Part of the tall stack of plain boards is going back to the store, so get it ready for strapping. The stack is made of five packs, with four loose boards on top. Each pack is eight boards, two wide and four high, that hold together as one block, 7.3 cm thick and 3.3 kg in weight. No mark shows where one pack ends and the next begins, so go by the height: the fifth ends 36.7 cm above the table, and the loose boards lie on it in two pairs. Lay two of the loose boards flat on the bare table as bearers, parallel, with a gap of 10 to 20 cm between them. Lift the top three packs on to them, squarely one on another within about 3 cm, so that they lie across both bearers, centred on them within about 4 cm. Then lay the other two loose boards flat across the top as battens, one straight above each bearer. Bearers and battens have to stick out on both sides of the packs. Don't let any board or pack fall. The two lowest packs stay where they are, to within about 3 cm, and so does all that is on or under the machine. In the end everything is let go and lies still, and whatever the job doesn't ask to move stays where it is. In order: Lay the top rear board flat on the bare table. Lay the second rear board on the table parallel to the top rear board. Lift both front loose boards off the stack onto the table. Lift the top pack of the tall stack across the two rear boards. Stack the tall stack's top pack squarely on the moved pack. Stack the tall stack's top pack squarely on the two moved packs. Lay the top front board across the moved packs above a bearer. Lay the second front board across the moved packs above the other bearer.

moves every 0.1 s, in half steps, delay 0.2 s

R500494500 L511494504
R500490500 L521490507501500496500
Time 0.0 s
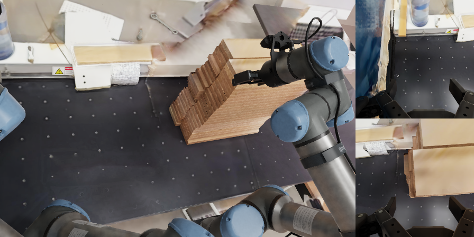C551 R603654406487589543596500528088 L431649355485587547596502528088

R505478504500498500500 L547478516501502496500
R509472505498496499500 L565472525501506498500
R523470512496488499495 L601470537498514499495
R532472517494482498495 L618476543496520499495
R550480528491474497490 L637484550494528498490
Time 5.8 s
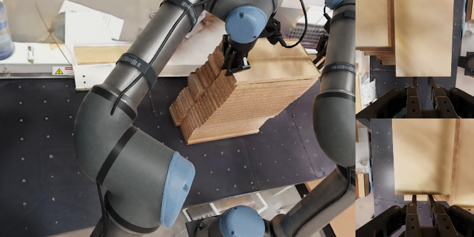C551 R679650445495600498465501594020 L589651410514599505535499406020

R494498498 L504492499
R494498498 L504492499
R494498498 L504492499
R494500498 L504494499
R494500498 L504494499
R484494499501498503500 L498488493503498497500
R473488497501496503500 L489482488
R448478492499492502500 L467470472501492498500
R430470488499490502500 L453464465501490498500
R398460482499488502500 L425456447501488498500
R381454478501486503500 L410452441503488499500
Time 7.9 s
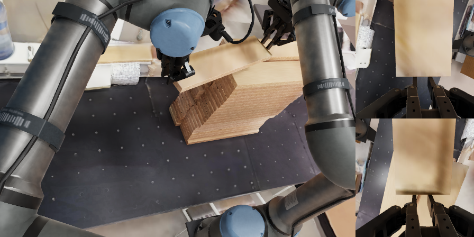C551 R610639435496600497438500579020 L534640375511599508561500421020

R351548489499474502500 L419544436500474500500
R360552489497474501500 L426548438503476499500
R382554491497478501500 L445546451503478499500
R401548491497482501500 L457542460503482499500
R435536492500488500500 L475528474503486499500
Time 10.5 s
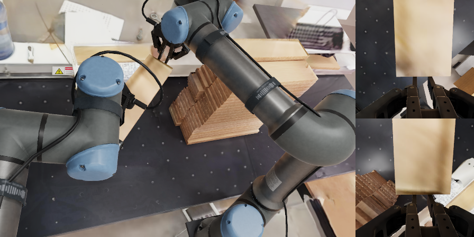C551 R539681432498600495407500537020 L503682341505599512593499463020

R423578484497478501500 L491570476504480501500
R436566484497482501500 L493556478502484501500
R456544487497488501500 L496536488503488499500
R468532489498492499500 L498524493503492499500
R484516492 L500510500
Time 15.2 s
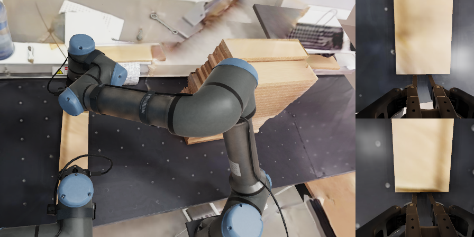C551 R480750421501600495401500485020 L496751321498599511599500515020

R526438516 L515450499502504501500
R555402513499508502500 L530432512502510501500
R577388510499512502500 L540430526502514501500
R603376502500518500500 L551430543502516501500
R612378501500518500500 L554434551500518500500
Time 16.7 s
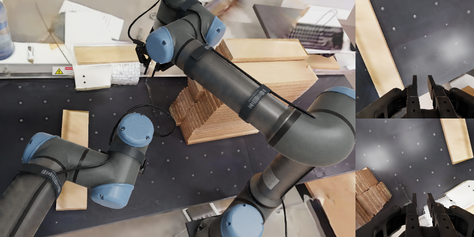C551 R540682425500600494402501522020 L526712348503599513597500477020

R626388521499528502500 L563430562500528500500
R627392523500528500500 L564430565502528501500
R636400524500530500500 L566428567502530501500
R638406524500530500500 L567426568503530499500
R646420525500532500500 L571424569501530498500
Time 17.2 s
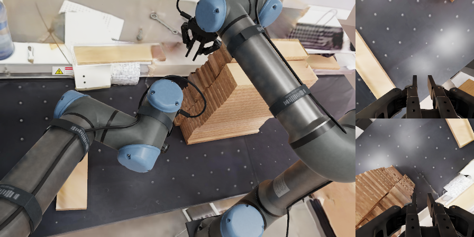C551 R568657430498600495409501542020 L540697363506599513590500456020

R650430526500532500500 L572424572501530498500
R656450527500532500500 L574424574500532500500
R662462529500532500500 L574426574503532499500
R664480527500532500500 L574428574503532499500
R666488528500532500500 L572430572501532498500
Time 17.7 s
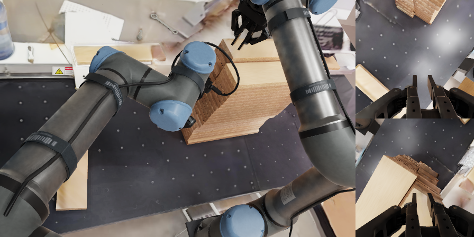C551 R602643436497600496422500563020 L556680379510599512577500436020

R666500528500532500500 L569432570501532498500
R666506528500530500500 L569432570501532498500
R664512527500530500500 L566434567503530499500
R666514528500528500500 L566434565501528498500
R665512530500528500500 L561436561501526496500
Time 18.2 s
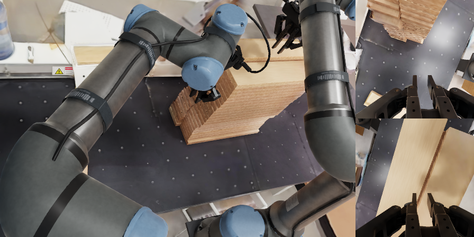C551 R639642442496600496440501580020 L572665396514599510559500419020

R665512530500526500500 L559436561501526496500
R659510530500526500500 L554442557503524497500
R653512528500524500500 L554448553501522498500
R626518522500520500500 L546466544501518498500
R602526518500516500500 L541482535501516498500
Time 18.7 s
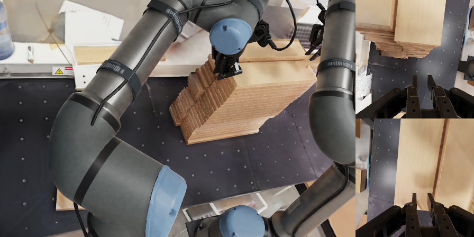C551 R675645449495600497458500591020 L585651409518598508542500409020

R558530510500510500500 L524504521501510498500
R534530505500506500500 L517514512
R510520501 L508514503
R504506499 L504506501
hold
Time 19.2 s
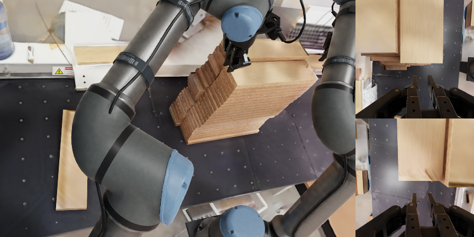C551 R689651451495600498465501594020 L591651414519598507535500406020

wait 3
R501504498 L500504500499500502500
R501510498 L502510501498500506500
R499524497 L502524501497500509500
R497534497 L504532499495500513500
R493542495 L506540500495500513500
R491540497 L511538504496500511500
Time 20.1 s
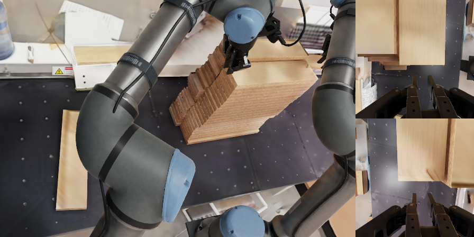C551 R689654451495600498465500594020 L591654414515599505535500406020

R487528495 L511528504498500506500
R487516495 L513516505
R487504495 L511504504
R488502498 L513502506
R486500497 L509498503
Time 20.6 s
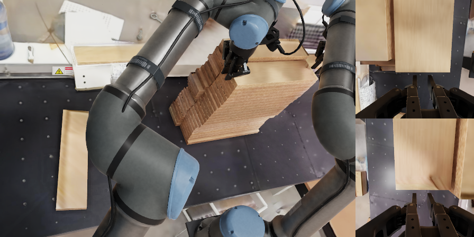C551 R687660450495600498465500594020 L594660415510599504535500406020

R486502497 L510500501
R490498499 L507498498
R494496498 L506496500
R489490496 L501490496
R484488492 L496484492
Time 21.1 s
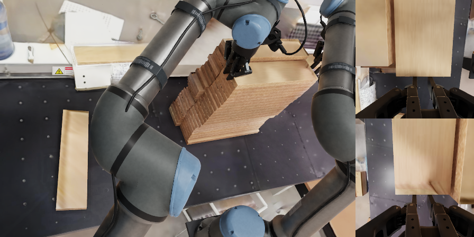C551 R685659449496600498465500594020 L595659415509600503535500406020

R470480481 L483476481
R460476474 L473470474
R460480474 L474474476
R469486479 L481480481
R481494489 L494488492
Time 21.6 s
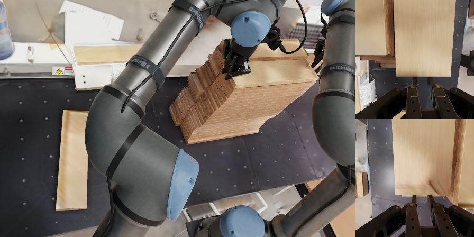C551 R681655446496600498465500594020 L590656411509600503535500406020

R487498494 L499492496
R492502499 L504494501
R492502499 L504496499
R492502499 L504496499
R492500499 L504496499
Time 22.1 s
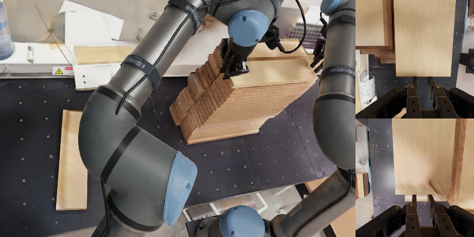C551 R679654444496600498465500594020 L589655410509600503535500406020

R492500499 L506496500
R492500499 L506494500
R492500499 L506494500
R492500499 L504494499
R492500499 L504496499
R492500499 L504496499
R492500499 L506496500
R492500499 L506494500
R492500499 L506494500
R484494497499498504500 L498488493
R474488495499496504500 L493484485501498496500
R452480479501494504500 L471474467
R440474466 L459470454501496496500
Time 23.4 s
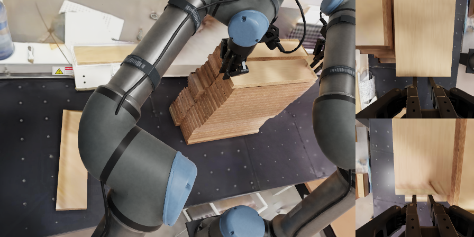C551 R678654444495600498465501594020 L588654409509600503536500407020

R415470439 L431464438
R400470427 L414464430
R380472418 L393464423
R374472423 L387466423
R364476434499496502500 L382468425503498499500
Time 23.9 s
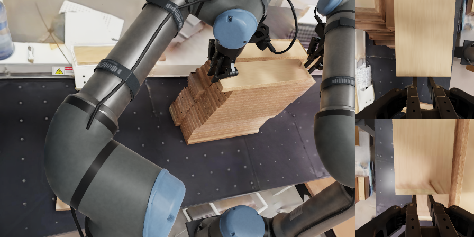C551 R661648432495600498463500593020 L571648396510599503537499407020

R360476445499492502500 L379470428503494499500
R351480465499488502500 L377474432503488499500
R348482475497484501500 L379478435501486498500
R343492490497480501500 L383486436501482498500
R342498498499476502500 L387492435501478498500
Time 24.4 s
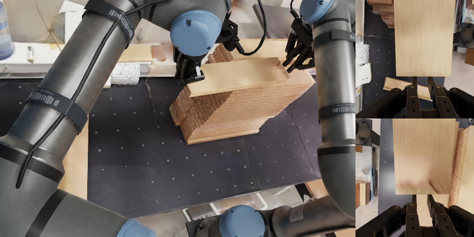C551 R631642421495600498458500591020 L543643380509599504543500410020

R341512508499472502500 L398508433503472499500
R343524513499470502500 L407520432503470499500
R349548520497464501500 L427544430503466499500
R355566522499462502500 L444558430503462499500
R372592521499458502500 L474584428503458499500
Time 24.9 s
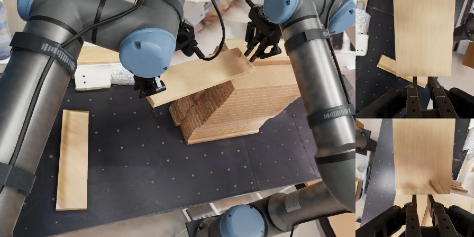C551 R597645423496600497439500580020 L520646365508599506561500420020

R383606519499458502500 L491598429503458499500
R402620515498456499500 L517612434503458499500
R407624512498458499500 L526616437503460499500
R419630508498458499500 L541622444503460499500
R421632507497460501500 L545624450503460499500
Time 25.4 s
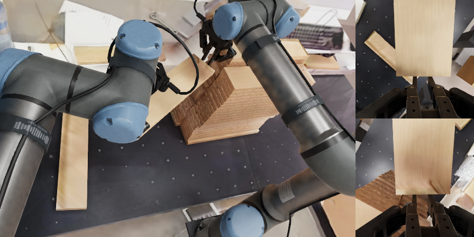C551 R573668429497600496417500556020 L518669348506600508583500444020

R429632503497460501500 L555624458503460499500
R430632501497460501500 L556622460503460499500
R429634497498460499500 L561624466503462499500
R428634494498460499500 L559626472502460501500
R429634490498460499500 L560626479502462501500
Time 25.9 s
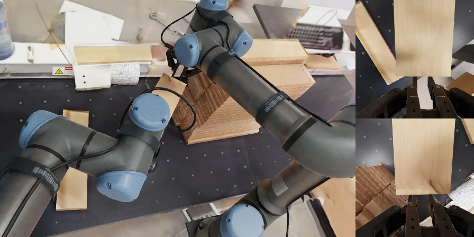C551 R557697431498600495404499528020 L530698337503599510596499472020

R428636488496460499500 L559626482502460501500
R429638484496462499500 L557626488503462499500
R432638483496464499500 L555628494504464499500
R445626483498468499500 L545618499504470499500
R453616482498474499500 L537608502502474501500
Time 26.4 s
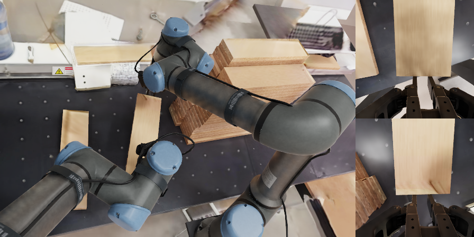C551 R541727430500600495400500499020 L543727332500599510600500501020

R471592486498482499500 L523582506502482501500
R481576487498488499500 L515566505502488501500
R491552490498494499500 L506542506504494501500
R495540490 L504532506
R498526493 L502520507
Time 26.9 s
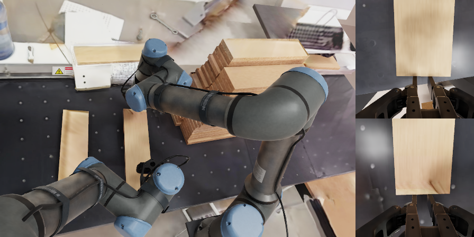C551 R534746428501600495401500485020 L548746332498599510599500515020

R500522494 L501516504
R500518494 L499510504
R500516494 L499508504
R500510494 L499504504
R499506496 L499502502500500500500
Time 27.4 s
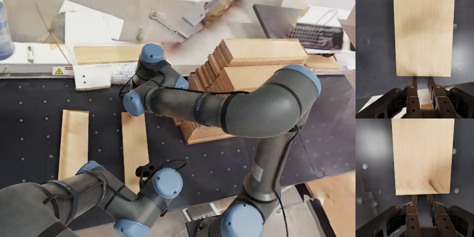C551 R534750428501600495401500485020 L549750332498599511599500515020

R499504496
R499504496
R499502496 L501498504
R499502496 L501498504
R499502496 L501498504
R499502496 L499498504
R499502496 L499498504
R499502496 L499498504
R499502504 L501498496
R498500512 L503500486
R498490518 L503490484
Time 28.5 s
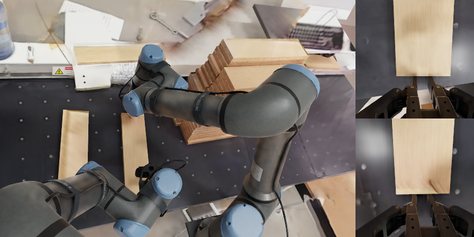C551 R534751428501600495401500485020 L549751332498599510599500515020

R500478517 L503478486
R507454523 L503456497
R512432532 L507442505501502498500
R527404550497504501500 L512426525503506499500
R537388557496508501500 L515420541503508499500
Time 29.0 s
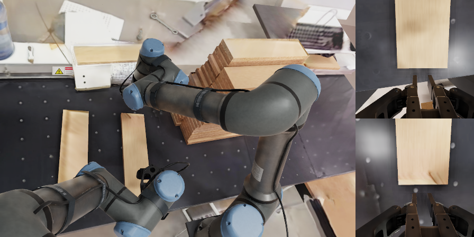C551 R534744433501600494401500485020 L549745329498599511599500515020

R555374566494510500500 L518414563504510501500
R562372564494510498500 L519416574504510501500
R574372566494512500500 L522416584504512499500
R577376565496514501500 L520418588504512499500
R587378562496514501505 L520418589504514499505
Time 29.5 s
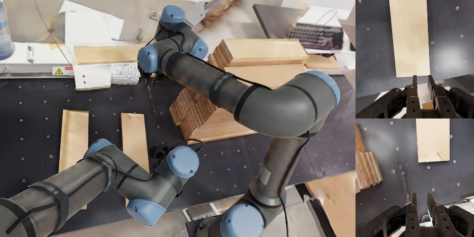C551 R546717447501599490400501493020 L554727343499599513600500508020

R590380559496514499505 L522418590506514502505
R597382557497514501506 L522418590506516500506
R599388556497516501500 L524416591506516500500
R605394551500516500500 L522416590504516499500
R608396548500516500500 L524416591504516499500
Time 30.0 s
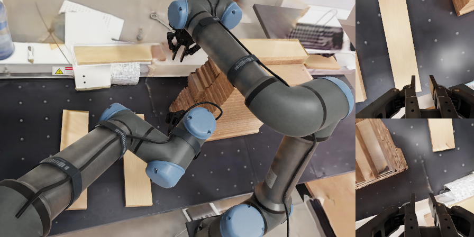C551 R567690461499599487400500504026 L559708363501599517600500496026

R617402547503516499500 L525416591504516499500
R622404546502516501500 L529414595504518499500
R627412542503516499500 L530416597504518499500
R630416539504516499500 L530416597504518499500
R636426536505516498506 L532420598504516499506
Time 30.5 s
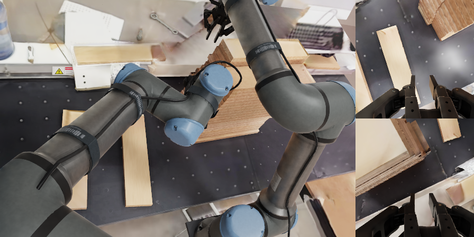C551 R593667471498599489401500517026 L565689384504598520599500483026

R638432535507516498506 L535418599504516499506
R644440531507514498507 L539420600505514498507
R648446526510514497500 L542420599505514498500
R653452521510512497500 L548420595507514498500
R655458518510512495500 L551418590507514498500
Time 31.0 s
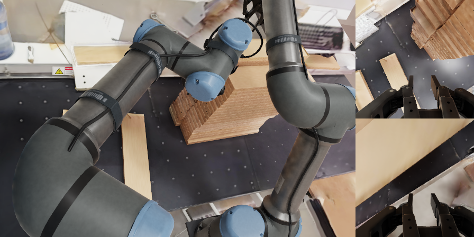C551 R624651478498600495404500529033 L573671406507597523596500471033

R654462513512512496500 L560416576507512498500
R654466509512512496500 L567412568508512496500
R642476505511510498505 L573420553510510497505
R630484505510508497505 L569428545510510495505
R597500506505508498506 L560454529508506496506
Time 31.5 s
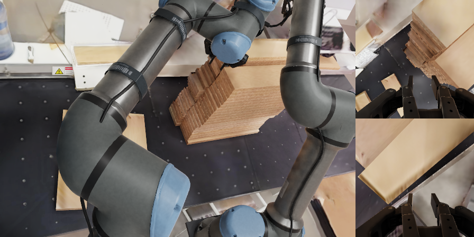C551 R659642481501600504407500538034 L586651423512595528592500462034

R576510512503506497500 L549470523507506498500
R539524516 L534498512
R518528517498500499500 L520510509
R501520511 L505514504
R500512506 L501506503
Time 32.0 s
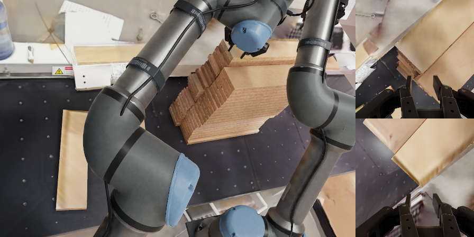C551 R674644483503600507409500541039 L597646428514594532591500458040

R498502499
hold
hold
hold
hold
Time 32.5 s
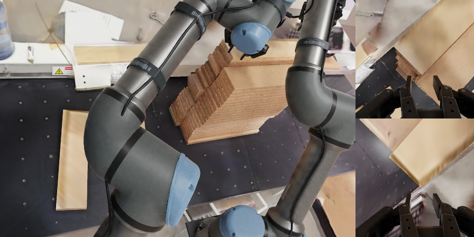C551 R674646484503600506409500541039 L597647428514594532591500458040

R499510502497500501500 L500510500498500499500
R499522502495500502500 L500518500496500501500
R499546502489500507500 L502540501488500504500
R502564501485502507500 L502552501485500507500
R499572496482502509500 L506560506485500507500
R497566490480502508500 L507556511488500504500
R495542483485500507500 L509536516493500502500
